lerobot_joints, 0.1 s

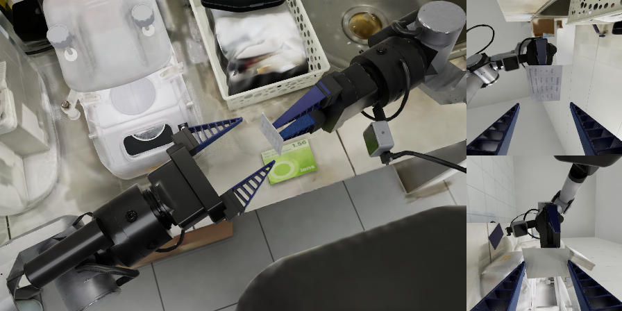R joints -42 -56 38 -72 -156 86 78, 333 -92 172, -29 96 0, 0 0 100, 63. L joints -52 69 -76 -124 59 -24 -87, 322 -48 190, 29 -96 0, 96 29 3, 74. Camera 142 39 724, 31 -10 -95, -31 -95 0
{"right_j1.pos": -42.5, "right_j2.pos": -55.8, "right_j3.pos": 38.4, "right_j4.pos": -72.1, "right_j5.pos": -156.2, "right_j6.pos": 86.4, "right_j7.pos": 77.7, "right_grip.pos": 61, "left_j1.pos": -51.6, "left_j2.pos": 68.7, "left_j3.pos": -75.7, "left_j4.pos": -123.8, "left_j5.pos": 58.7, "left_j6.pos": -23.6, "left_j7.pos": -87.3, "left_grip.pos": 72}

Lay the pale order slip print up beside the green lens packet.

{"right_j1.pos": -42.5, "right_j2.pos": -55.8, "right_j3.pos": 38.4, "right_j4.pos": -72.1, "right_j5.pos": -156.2, "right_j6.pos": 86.4, "right_j7.pos": 77.7, "right_grip.pos": 54, "left_j1.pos": -50.2, "left_j2.pos": 64.1, "left_j3.pos": -72.5, "left_j4.pos": -122.3, "left_j5.pos": 61.0, "left_j6.pos": -19.9, "left_j7.pos": -85.6, "left_grip.pos": 71}
